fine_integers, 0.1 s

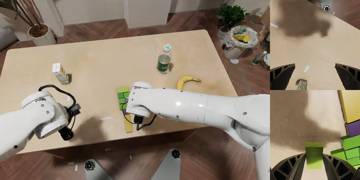R 488 -64 47, 31 -12 -94, 35 94 -1, 26. L 428 255 132, 30 17 -94, -48 88 0, 70. Camera 175 13 772, 47 -6 -88, -11 -99 1
48825,-6444,4705,4936,27598,-927,2627,42803,25517,13211,-6888,27137,1265,6989

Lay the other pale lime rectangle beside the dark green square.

50283,-3086,4916,3727,27684,-690,1592,42805,25513,13211,-6868,27145,1263,6982
